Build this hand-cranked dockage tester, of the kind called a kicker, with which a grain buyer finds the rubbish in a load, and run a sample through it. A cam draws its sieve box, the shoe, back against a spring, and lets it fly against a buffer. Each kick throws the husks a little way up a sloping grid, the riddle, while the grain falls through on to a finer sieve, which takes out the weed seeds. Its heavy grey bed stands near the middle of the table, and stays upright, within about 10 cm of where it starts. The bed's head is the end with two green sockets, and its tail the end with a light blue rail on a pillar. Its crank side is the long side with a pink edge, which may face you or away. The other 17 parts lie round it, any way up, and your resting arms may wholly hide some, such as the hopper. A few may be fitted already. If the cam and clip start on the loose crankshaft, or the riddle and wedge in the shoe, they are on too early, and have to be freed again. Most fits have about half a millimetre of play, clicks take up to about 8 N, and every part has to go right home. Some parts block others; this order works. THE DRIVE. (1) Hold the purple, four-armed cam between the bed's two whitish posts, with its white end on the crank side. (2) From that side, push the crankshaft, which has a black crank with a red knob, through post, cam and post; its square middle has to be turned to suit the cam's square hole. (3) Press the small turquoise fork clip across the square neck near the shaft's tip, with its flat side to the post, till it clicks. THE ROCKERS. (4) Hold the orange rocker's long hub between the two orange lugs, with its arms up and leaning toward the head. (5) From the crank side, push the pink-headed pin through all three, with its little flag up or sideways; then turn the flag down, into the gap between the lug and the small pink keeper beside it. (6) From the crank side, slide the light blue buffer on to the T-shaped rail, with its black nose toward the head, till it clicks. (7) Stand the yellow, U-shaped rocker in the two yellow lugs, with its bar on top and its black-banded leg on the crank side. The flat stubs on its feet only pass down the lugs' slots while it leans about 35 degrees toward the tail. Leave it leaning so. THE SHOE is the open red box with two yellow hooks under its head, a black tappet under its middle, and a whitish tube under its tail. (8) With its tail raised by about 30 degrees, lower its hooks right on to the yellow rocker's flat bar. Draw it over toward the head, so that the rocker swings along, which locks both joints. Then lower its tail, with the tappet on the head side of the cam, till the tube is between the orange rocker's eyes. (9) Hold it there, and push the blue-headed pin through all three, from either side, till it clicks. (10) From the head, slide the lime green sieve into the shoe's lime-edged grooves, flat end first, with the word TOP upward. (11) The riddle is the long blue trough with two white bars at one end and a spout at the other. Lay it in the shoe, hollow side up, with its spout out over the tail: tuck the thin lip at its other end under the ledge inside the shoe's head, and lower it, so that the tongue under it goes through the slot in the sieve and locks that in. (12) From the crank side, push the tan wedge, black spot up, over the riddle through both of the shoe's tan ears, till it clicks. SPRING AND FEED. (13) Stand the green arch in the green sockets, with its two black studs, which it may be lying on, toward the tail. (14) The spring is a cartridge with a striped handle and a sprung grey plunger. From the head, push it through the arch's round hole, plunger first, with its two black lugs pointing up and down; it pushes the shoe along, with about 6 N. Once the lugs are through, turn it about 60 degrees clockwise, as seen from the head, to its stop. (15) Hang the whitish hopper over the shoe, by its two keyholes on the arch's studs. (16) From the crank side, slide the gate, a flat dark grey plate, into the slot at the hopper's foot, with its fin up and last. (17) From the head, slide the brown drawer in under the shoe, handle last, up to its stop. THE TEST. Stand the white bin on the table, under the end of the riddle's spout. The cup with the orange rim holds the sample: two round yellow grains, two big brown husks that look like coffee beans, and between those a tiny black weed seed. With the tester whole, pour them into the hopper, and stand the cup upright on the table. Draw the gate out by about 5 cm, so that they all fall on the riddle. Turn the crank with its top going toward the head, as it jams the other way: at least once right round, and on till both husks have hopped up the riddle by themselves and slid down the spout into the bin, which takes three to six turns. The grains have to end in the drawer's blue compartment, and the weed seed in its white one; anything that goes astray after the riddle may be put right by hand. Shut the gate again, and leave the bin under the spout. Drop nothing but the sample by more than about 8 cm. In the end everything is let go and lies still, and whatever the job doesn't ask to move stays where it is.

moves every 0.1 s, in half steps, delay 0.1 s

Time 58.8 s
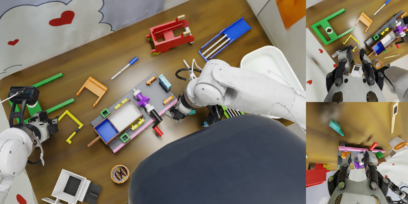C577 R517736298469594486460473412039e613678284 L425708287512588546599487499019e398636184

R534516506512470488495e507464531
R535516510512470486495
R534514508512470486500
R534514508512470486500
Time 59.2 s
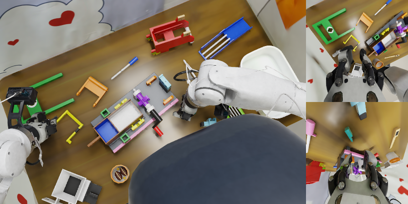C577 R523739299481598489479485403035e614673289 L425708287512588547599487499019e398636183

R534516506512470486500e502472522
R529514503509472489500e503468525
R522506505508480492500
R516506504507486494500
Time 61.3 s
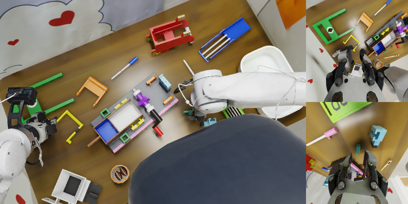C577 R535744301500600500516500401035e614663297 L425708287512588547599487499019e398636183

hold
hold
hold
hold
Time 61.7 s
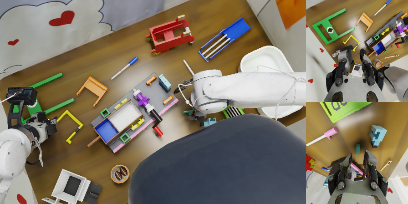C577 R535744301500600500516500401035e614663297 L425708287512588547599487499019e398636183

hold
R501516498498500499500
R501528498496502500500
R503532497
R503520497
R502516496e494492508
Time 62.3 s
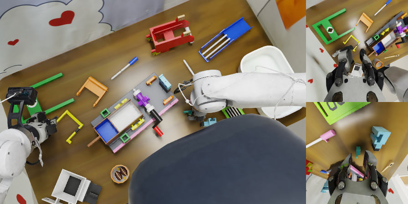C577 R535748301499600499515499401035e613663296 L425708287512588547599487499019e398636183

R501516498e491490511
R501516503
R499516502
R500516500
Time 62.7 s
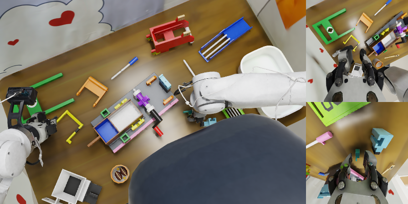C577 R535751301499600498516499401035e612663297 L425708287512588547599487499019e398636183

R501516498
R501512498
R501506498500500500466
R501502498500500500466e495492507
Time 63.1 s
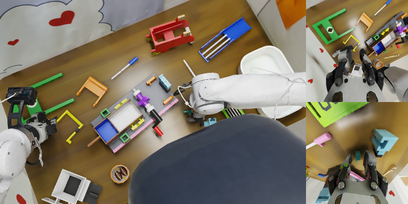C577 R535753301499600499515499401035e612663297 L425708287512588547599487499019e398636183

R501502498500500500480e495492507
R500502500500500500489
R500502500500500500489
R500500500501500498489
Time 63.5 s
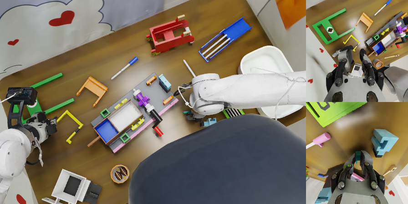C577 R535754301499600499515499401012e611662298 L425708287512588547599487499019e398636183

hold
hold
hold
hold
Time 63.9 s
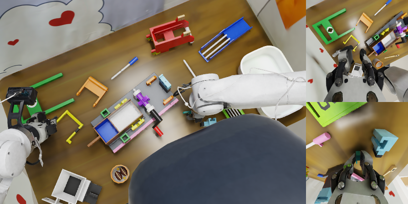C577 R535754301500600499515499401012e611662298 L425708287512588547599487499019e398636183

R502480501500498500490
R501460503500496500490
R496444505505486504490
R491440505508478508490
R491442505510472508490
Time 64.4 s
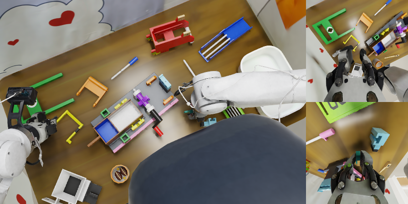C577 R535746301499600500522500403012e613659299 L425708287512588547599487499019e398636183

R491444507511466509490
R491446505511464509490
R490446504510464508490e516464502
R490446504510464508490e516462502
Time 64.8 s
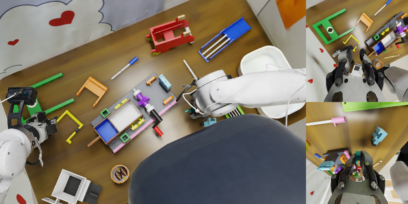C577 R534737301493600505543507410012e617655298 L425708287512588547599487499019e398636183

R491446507511464509490
R490450504511466511490
R488452504511466511490
R480464507510466513490
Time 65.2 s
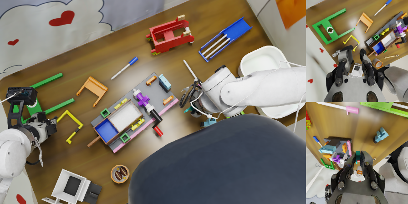C577 R531726301484598509567517428012e621648298 L425708287512588547599487499019e398636183

R473474508508466516490
R469486507508468518490
R465494505506470518490
R464500504503468519490
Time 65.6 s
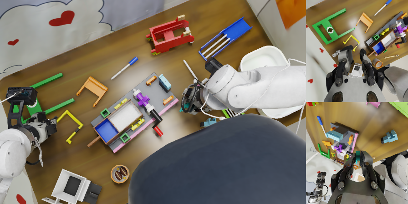C577 R525721302470595509580530448013e624647296 L425708287512588547599487499019e398636183

R462500508503468519490
R465500507502468516490e492490510
R460498507500466515490e484486517
R461498510502466512490
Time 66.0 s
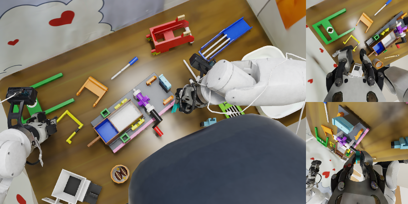C577 R518721302457590502585541466013e623647296 L425708287512588547599487499019e398636183

R463498511503466508490
R465498507503464503490
R464498509504464502490
R464498509506464500490
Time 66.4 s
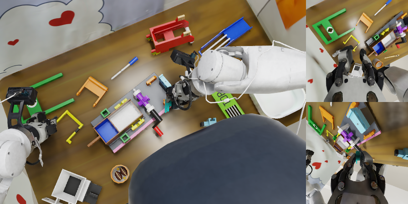C577 R510721303453588489588547493013e616645302 L425708287512588547599487499019e398636183

R466498510508462501490e447466534
R468496508509462504490e451464529
R476496512511464505490
R475498507512466507490
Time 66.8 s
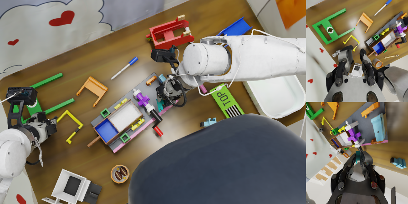C577 R504721304455587481585548520013e607640308 L425708287512588547599487499019e398636183

R476500505512466507490
R477498503512464507490
R476498505512464507490
R478498506512466507490
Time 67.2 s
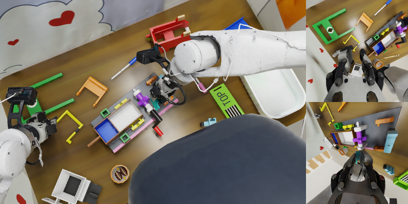C577 R499721305456586476573550546013e600638310 L425708287512588547599487499019e398636183

R481498505513466510490
R481498503514468512490
R484500502514468512490
R486500503512468512490
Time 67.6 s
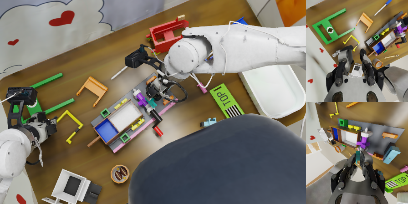C577 R495721305455585474555550567013e595636312 L425708287512588547599487499019e398636183

R486500503514468512490e491512501
R486498503514468512490e493514501
R484498498512468514490
R484498502514468514490
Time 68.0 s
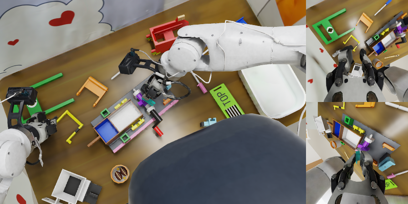C577 R493721306454584471532546583013e593637312 L425708287512588547599487499019e398636183

R484498502514468514490
R484500502514468514490
R484500502514468514490
R484500502514468512490
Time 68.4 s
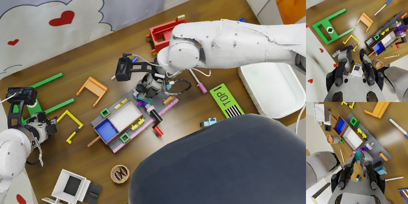C577 R490721307453582468505539592013e590638312 L425708287512588547599487499019e398636183

R484500502514470512490
R480500500514470514490e489514500
R480500500515468517490e489518500
R474498500512470518490
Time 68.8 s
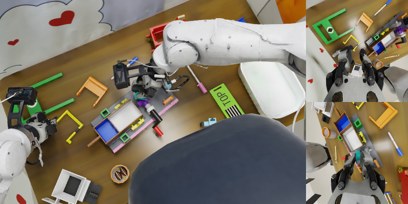C577 R488722307453582466483529594013e588639313 L425708287512588547599487499019e398636183

R473498502512470518490
R473498502515470517490
R475498503515470517490
R473506502511472515490
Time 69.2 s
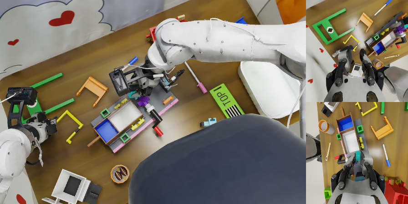C577 R483722308451579463455514588013e583641313 L425708287512588547599487499019e398636183

R475514503508478512490
R478516500507482509490
R486506498504490506490
R490506498501494503490
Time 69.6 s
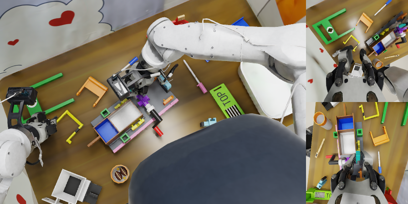C577 R479724309451578460442504581013e579644312 L425708287512588547599487499019e398636183

R490508498501494503490
R490510498503494503490
R488510497502494505490
R488510497500494504490
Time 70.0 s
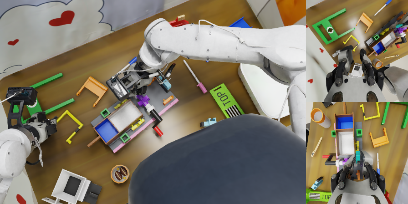C577 R477727310451578460438502578013e577645312 L425708287512588547599487499019e398636183

R491508496e482488501
R494502498e488484504
hold
hold
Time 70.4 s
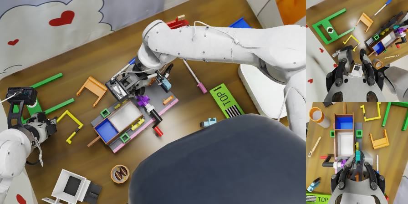C577 R476728309451577459436501577013e574645312 L425708287512588547599487499019e398636183

R498496499
R498496499
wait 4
R503502503502500501490
R506508507
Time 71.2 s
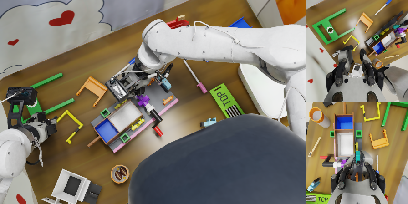C577 R476728309451577459436501577012e574645312 L425708287512588547599487499019e398636183

R508508508503500499490
R508510506
R510512506e497488501
R508510506e495484502
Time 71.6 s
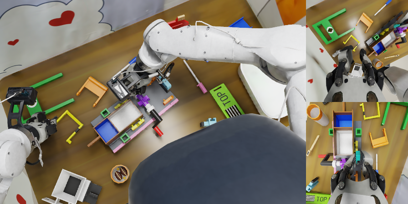C577 R477729310451577460436499577012e575645312 L425708287512588547599487499019e398636183

R508506508
R504506506
R507508505
R507508505
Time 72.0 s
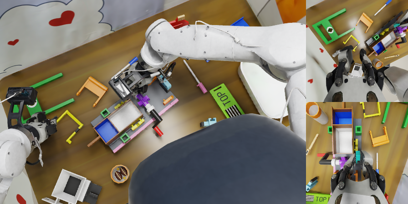C577 R478730311451577460436499577012e574643312 L425708287512588547599487499019e398636183

R509510504e495490502
R512512507e495488502
R511512509
R511514511
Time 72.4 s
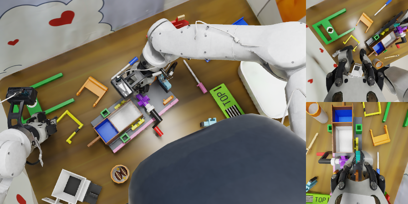C577 R479731312451577459436500577012e574642313 L425708287512588547599487499019e398636183

R510512508
R508512508
R508512508
R508512508
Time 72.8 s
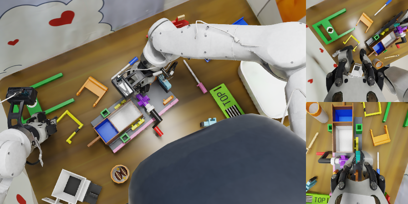C577 R479731312450576459436500577012e574642313 L425708287512588547599487499019e398636183

R508512508
R508512508
R508510508
R508510508
R505508504
R500502500
R500502500
R503504503
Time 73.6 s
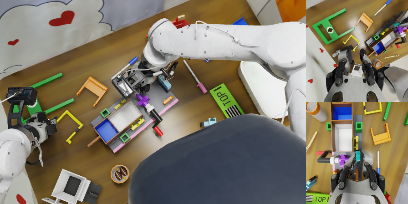C577 R480732313451577460436500577012e574642313 L425708287512588547599487499019e398636183

R507506505e493488501
R508508508e491486501
R510512508
R510510508
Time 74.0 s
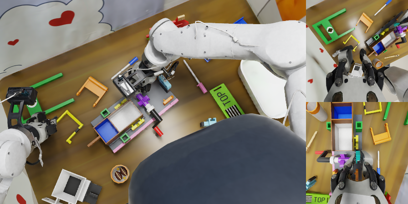C577 R480732313451577459436500577012e573640313 L425708287512588547599487499019e398636183

R510510508
R508510508
R508510508
R508510508
R508510508
R508510508
R508510508
R508510508
R505506504503500497514
R502504501503500499506
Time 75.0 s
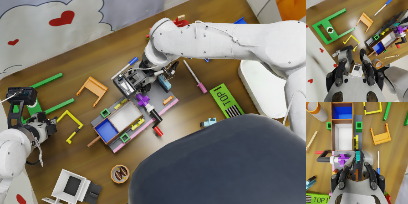C577 R481732313451577459436500577013e573640313 L425708287512588547599487499019e398636183

R501500498500500500500
R500494496
R501482498
R504472502e501470503
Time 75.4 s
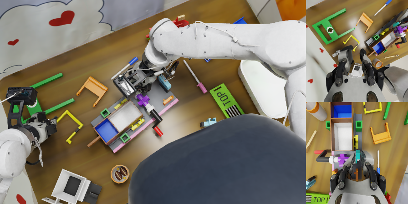C577 R481732313451577460436499577018e573639313 L425708287512588547599487499019e398636183

R521464502500502500500e519456506
R539460501502504496500
R556472491503510493505
R564482481504514491505
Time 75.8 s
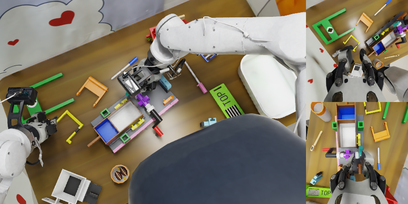C577 R486726313451578462439500579019e578632313 L425708287512588547599487499019e398636183

R559490477502510490500
R559492479504512491506
R564496477504514491506
R570498473502514490500
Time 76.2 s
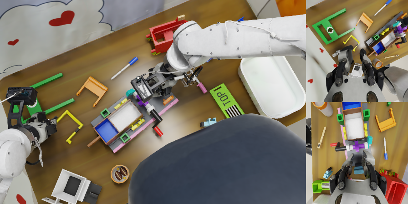C577 R499725310453583470447501585026e591626312 L425708287512588547599487499019e398636183

R567496474502514490506
R568496472502514490505
R567496474504516491500e568500476
R567498474504516491506e570506473
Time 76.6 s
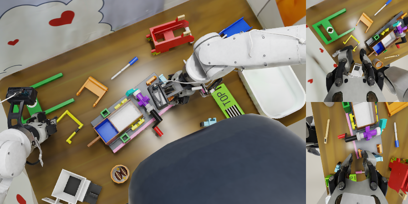C577 R513725305457587477458503591032e603623309 L425708287512588547599487499019e398636183

R565498473502514490505
R565498475502514490500
R563508474504514491500
R563518474504514491500
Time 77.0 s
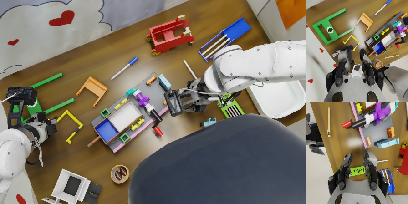C577 R527725301462591485469503595037e616624303 L425708287512588547599487499019e398636183

R556520474501512492500
R550528478501512492505e540526471
R552540480501512492505e535530473
R549544477500512494500
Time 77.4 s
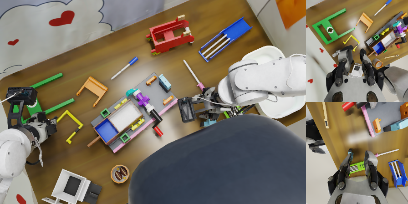C577 R538729298466594491477501597039e624627298 L425708287512588547599487499019e398636183

R546544478500510494500
R540540478499508493500
R534534482500508494500
R526526485500506496500
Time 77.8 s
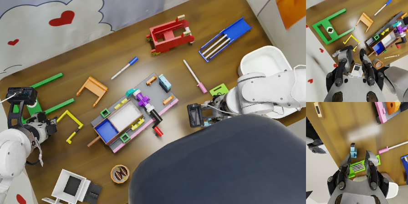C577 R548739294470595495485501599042e629631294 L425708287512588547599487499019e398636183

R519518486
R515514491501504498500
R513514495
R513512490
